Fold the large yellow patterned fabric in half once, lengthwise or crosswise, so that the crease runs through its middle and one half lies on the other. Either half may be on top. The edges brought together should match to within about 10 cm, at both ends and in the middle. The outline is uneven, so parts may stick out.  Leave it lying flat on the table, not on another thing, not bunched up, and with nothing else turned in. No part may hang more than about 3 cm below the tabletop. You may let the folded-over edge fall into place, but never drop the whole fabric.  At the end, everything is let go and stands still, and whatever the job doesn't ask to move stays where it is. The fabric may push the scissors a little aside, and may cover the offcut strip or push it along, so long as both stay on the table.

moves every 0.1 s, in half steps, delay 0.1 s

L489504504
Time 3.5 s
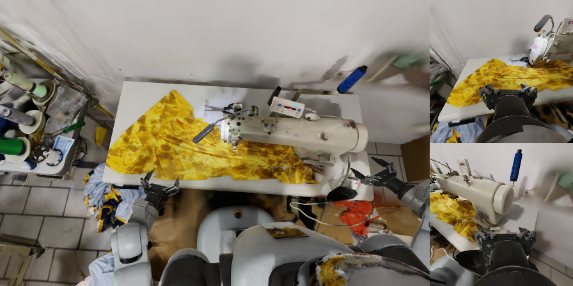C572 R647722302465559573590501543102e631690170 L451719294519558580597502476102e455671144

L477506507502498500500
L445514516504496499491
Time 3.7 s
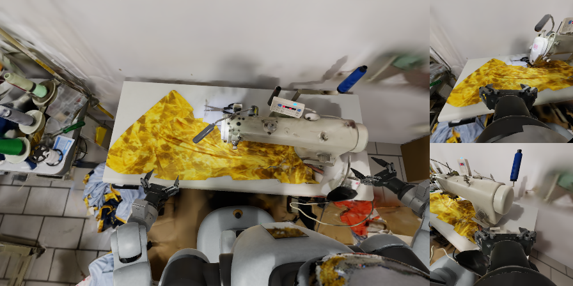C572 R647722302465559573590501543102e631690170 L449720294518557580597502476102e455672145

L422522525507494497491e459502520
L394530531508492499483e447506529
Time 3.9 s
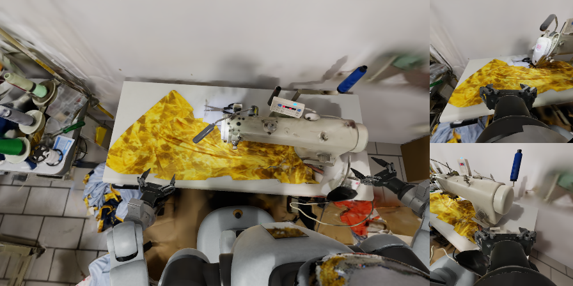C572 R647722302465559573590501543102e631690170 L443721297518554582597501477095e451673147

L382538531506490499488
L376538532507490497482
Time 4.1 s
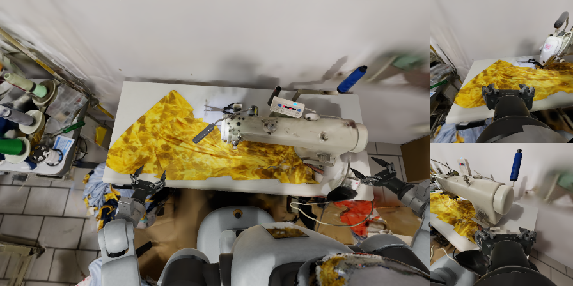C572 R647722302465559573590501543102e631690170 L432724300516552584598502480085e446674150

L376536532508490499488
L374538532508488499483
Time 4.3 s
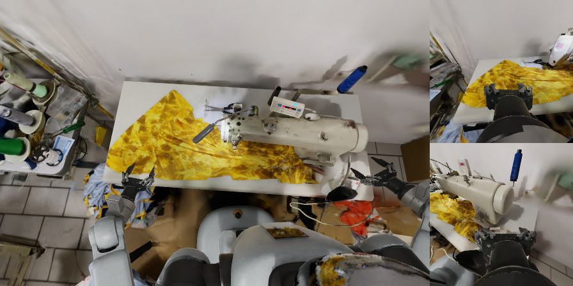C572 R647722302465559573590501543102e631690170 L420727304514549586598502483075e443677155

L378540533507490497488
L380540533507490497482
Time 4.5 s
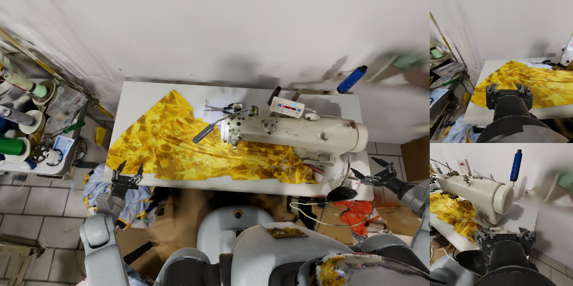C572 R647722302465559573590501543102e631690170 L409730308512546588599502486066e439680160

L378538533508490497488
L380540531509490495483
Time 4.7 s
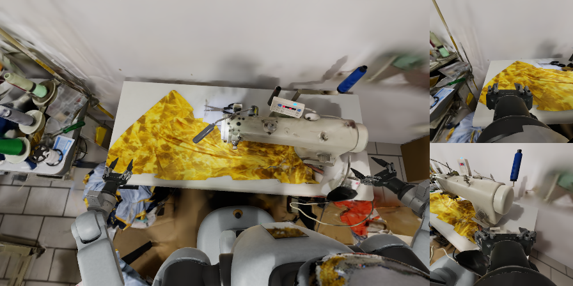C572 R647722302465559573590501543102e631690170 L397733312510543590599501489056e435683166

L378542531507490497488
L403546526504492499489
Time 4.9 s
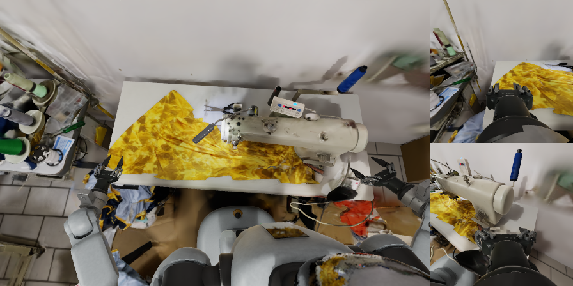C572 R647722302465559573590501543102e631690170 L386736315508540591600501491046e431685173

L426548522502494498494
L457548516
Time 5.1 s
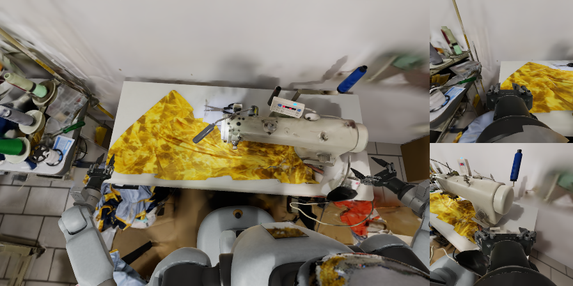C572 R647722302465559573590501543102e631690170 L378741318506539592600500493042e428687178

L470540514
L487528508
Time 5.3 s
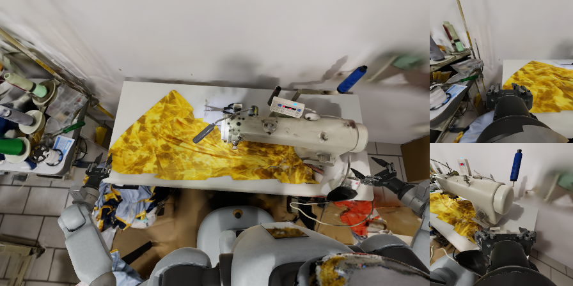C572 R647722302465559573590501543102e631690170 L376745319506539592600500494041e427688182

L489518504
L495508503
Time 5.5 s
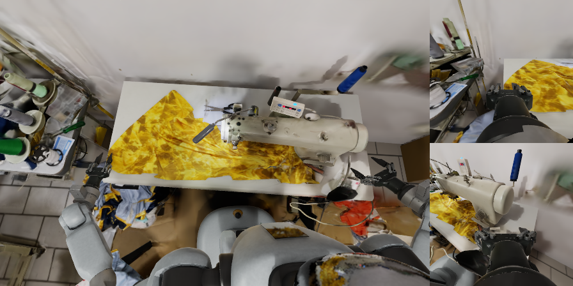C572 R647722302465559573590501543102e631690170 L375747320506539592600500494041e427689184

hold
hold
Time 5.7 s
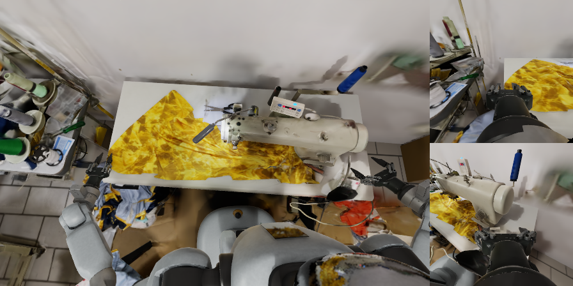C572 R647722302465559573590501543102e631690170 L374747320506539592600500494041e427689184

hold
L500506500
L498510500
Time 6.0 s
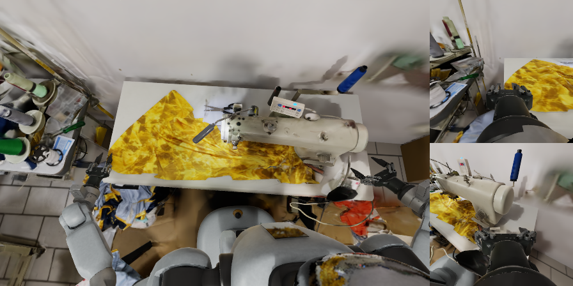C572 R647722302465559573590501543102e631690170 L374747320506539592600500494041e427689184

L498516500
L498518500
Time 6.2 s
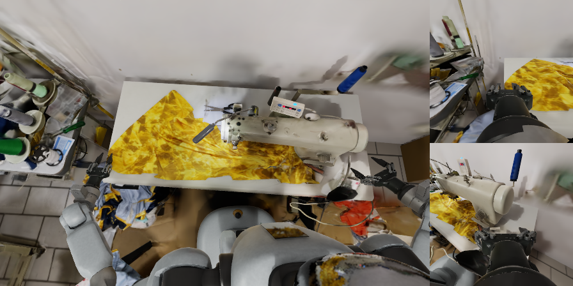C572 R647722302465559573590501543102e631690170 L374748320506539592600500494041e427689185

L498516500
L498512500
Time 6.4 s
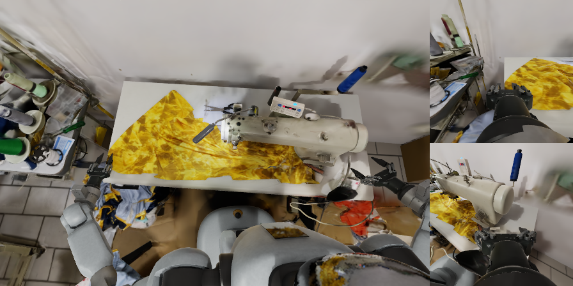C572 R647722302465559573590501543102e631690170 L374750320506539592600500494041e427690185

L500506500500500500460
L500502500500500500460
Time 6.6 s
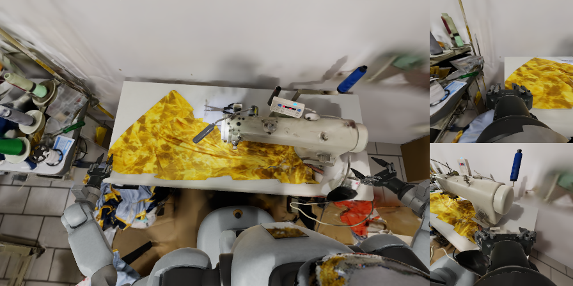C572 R647722302465559573590501543102e631690170 L374751320506539592600500494029e427690186

L500502500500500500472
L500502500500500500492
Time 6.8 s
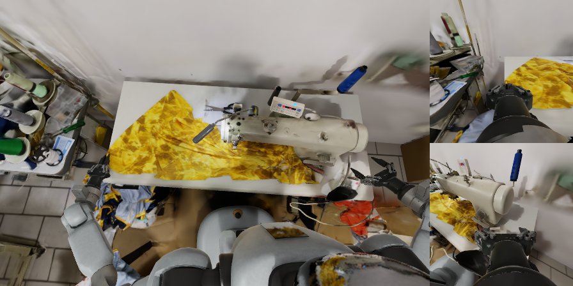C572 R647722302465559573590501543102e631690170 L374751320506539592600500494009e427690186

L502500500500500500492
L500500500500500500492
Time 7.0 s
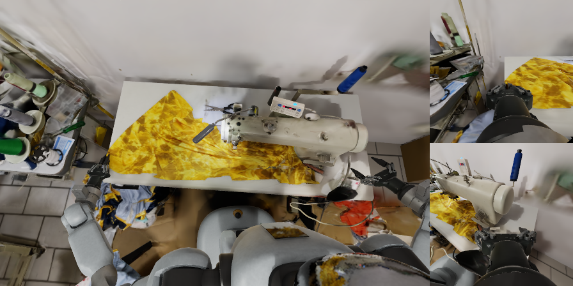C572 R647722302465559573590501543102e631690170 L374751320506539592600500494009e427690186

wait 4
L498488500
L496476499
L490442503501502506492
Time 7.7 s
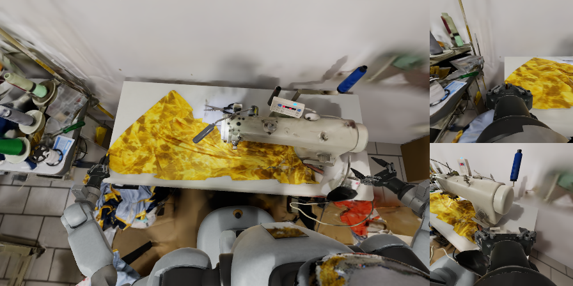C572 R647722302465559573590501543102e631690170 L373749320505539592600500494009e426689185

L483416504501504510492
L479388507503502510492
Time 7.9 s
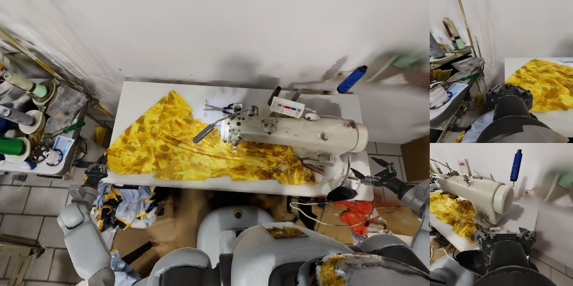C572 R647722302465559573590501543102e631690170 L372742320505540592600503493009e425687183

L479378505503502510492
L479374505502502512492
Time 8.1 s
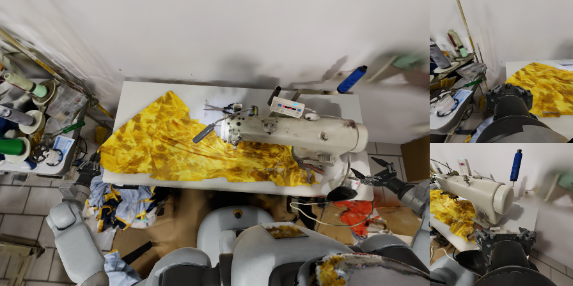C572 R647722302465559573590501543102e631690170 L369730320504539592600506493009e423683181

L479372505502502514492
L483374506502504512492
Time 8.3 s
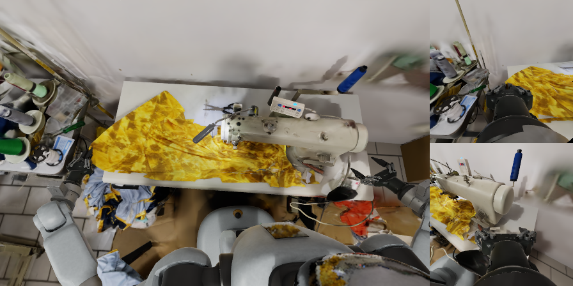C572 R647722302465559573590501543102e631690170 L366718320502539592599511493009e421679179

L483374506502504512492
L479374505502504512492
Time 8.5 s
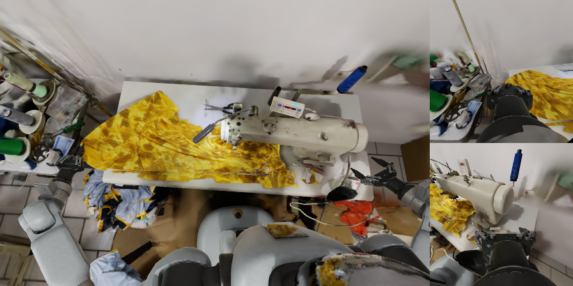C572 R647722302465559573590501543102e631690170 L364705321502539592599515492009e419675179

L479374503502504512492
L477376503502502512492
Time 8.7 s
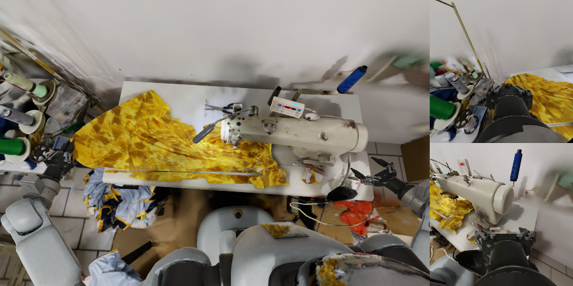C572 R647722302465559573590501543102e631690170 L362693321502539592598519490009e416672179

L479376503502502512492
L479376503500500512492
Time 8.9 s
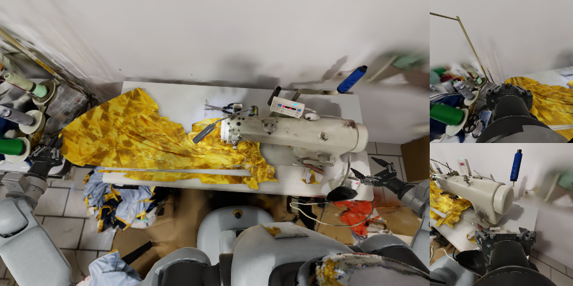C572 R647722302465559573590501543102e631690170 L360681321501538592597523490009e414668180

L477376503500500512492
L481384503502500512492
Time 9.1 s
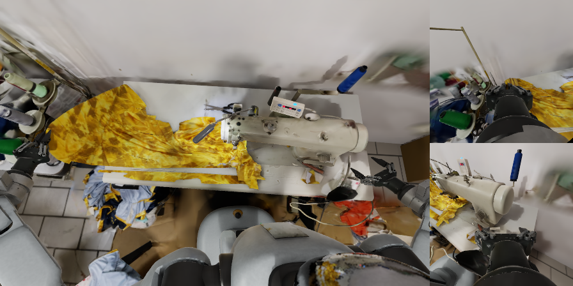C572 R647722302465559573590501543102e631690170 L358668321499538592596527490009e411665181

L479394503503498510492
L484418502501498508492
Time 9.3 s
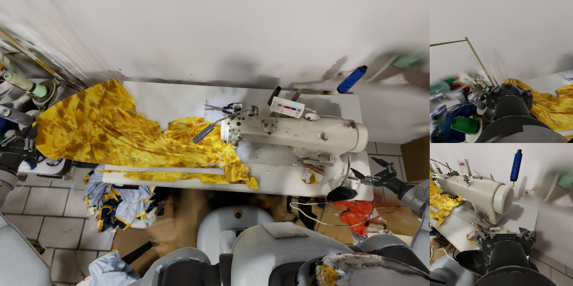C572 R647722302465559573590501543102e631690170 L356658321497537593595531491009e409662183

L488432502501500506492
L490458501
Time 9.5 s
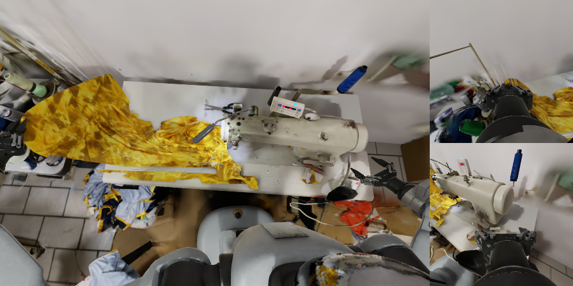C572 R647722302465559573590501543102e631690170 L355651322496537593594533491009e407659185

L492472501500500502492e492476499
L496488499e497482495
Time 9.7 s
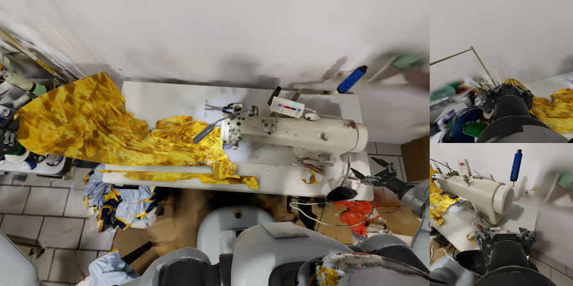C572 R647722302465559573590501543102e631690170 L354648322496537593594533491009e406658185

L498494500
hold
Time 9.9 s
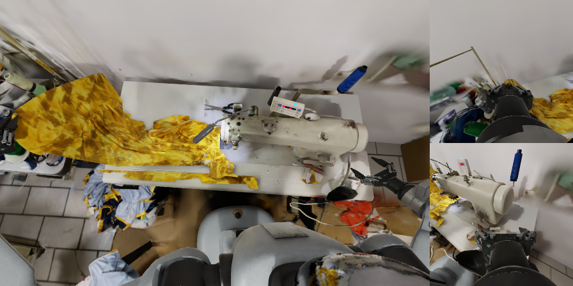C572 R647722302465559573590501543102e631690170 L354647321496537593594534491009e406656185

hold
hold
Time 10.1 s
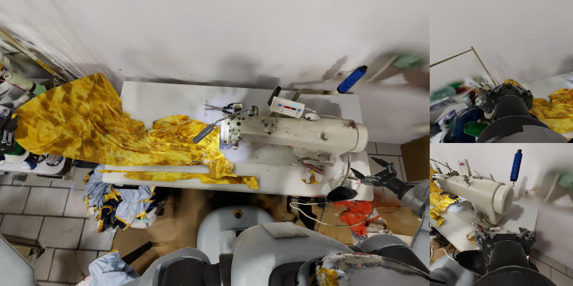C572 R647722302465559573590501543102e631690170 L354647321496537593594534491009e406656185

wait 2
L512500500
L525500498501500496492
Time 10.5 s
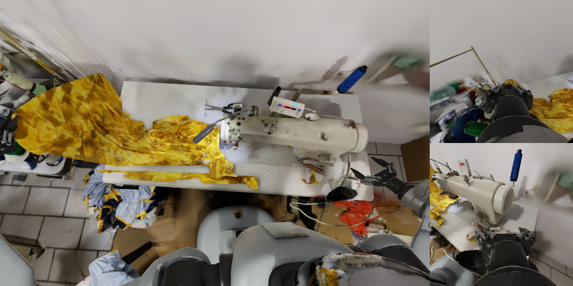C572 R647722302465559573590501543102e631690170 L354647321496537593594534491009e406657185

L559498495499502492492
L584494494500504488492
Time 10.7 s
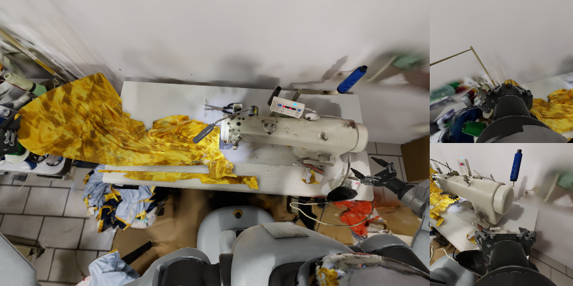C572 R647722302465559573590501543102e631690170 L358648321497538592595530491009e407658183

L614492494500508486492e519506464
L627494490498508484492e522502459
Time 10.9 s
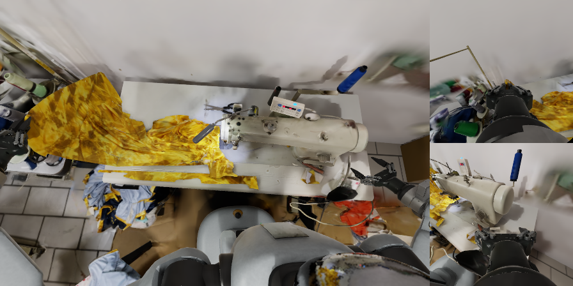C572 R647722302465559573590501543102e631690170 L369646320501537593596525489009e409659180

L631506487496506485492
L631510489498506484492
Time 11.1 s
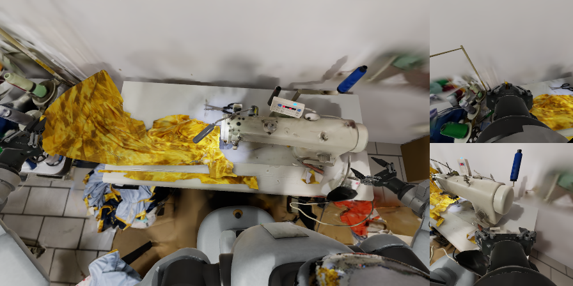C572 R647722302465559573590501543102e631690170 L381647319505538592598518487009e411658176

L631520487496506483492e527448429
L628528484494504483492e528446433
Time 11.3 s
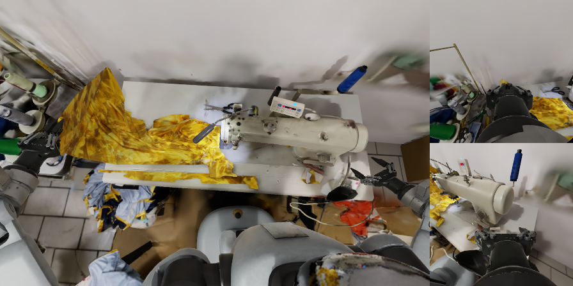C572 R647722302465559573590501543102e631690170 L394648318509538592598511486009e414655169

L628536484494504483492
L628542484496506483492
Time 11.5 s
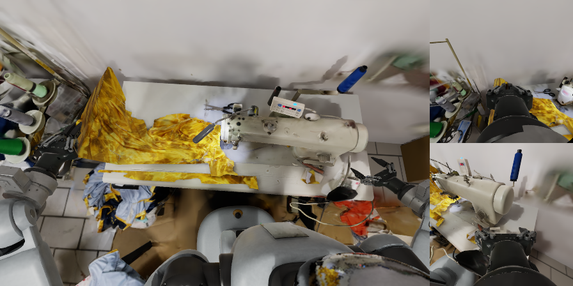C572 R647722302465559573590501543102e631690170 L406651316512539592599504486009e417652164

L628550484497506481492e532494460
L624552484497506479492e530484460
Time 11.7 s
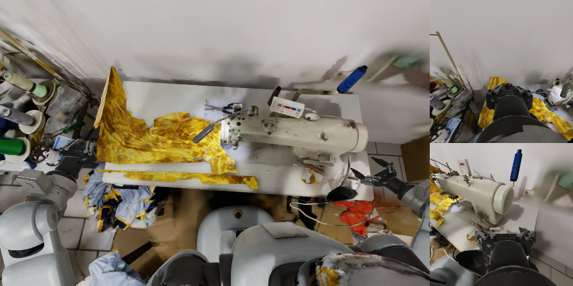C572 R647722302465559573590501543102e631690170 L418655315516538591599497484009e420652160

L620562481495506481492
L616566481495506481492
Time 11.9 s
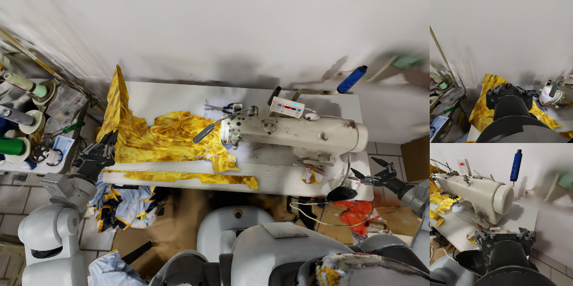C572 R647722302465559573590501543102e631690170 L429661313520538590598490483009e424651156

L614572482495506479492e523468469
L610574484495504479492e514450474
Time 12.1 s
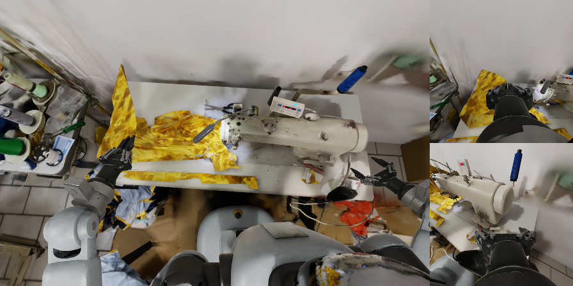C572 R647722302465559573590501543102e631690170 L439668312524537590597483481009e426649153

L604586479493504481492
L600586478495506479492
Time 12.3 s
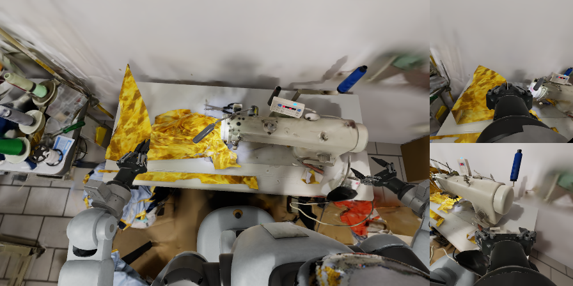C572 R647722302465559573590501543102e631690170 L449676310527538589595476481009e427646152

L592592481495504479492
L586596480495504479492
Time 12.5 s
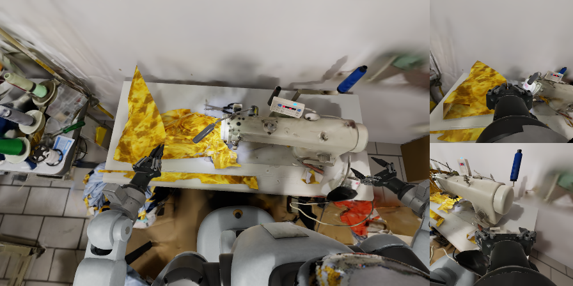C572 R647722302465559573590501543102e631690170 L458685308530537588593470481009e427645151

L582600480496504485492
L571604482497502490492
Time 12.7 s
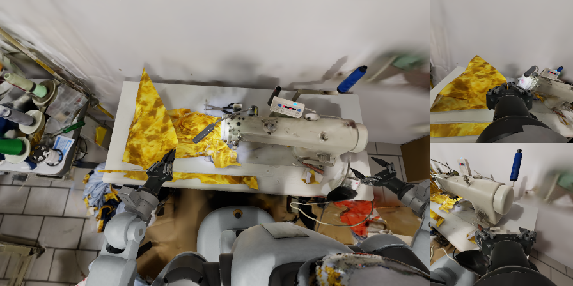C572 R647722302465559573590501543102e631690170 L466695306534536587591465479009e425645153

L563608483499500494492
L557614482
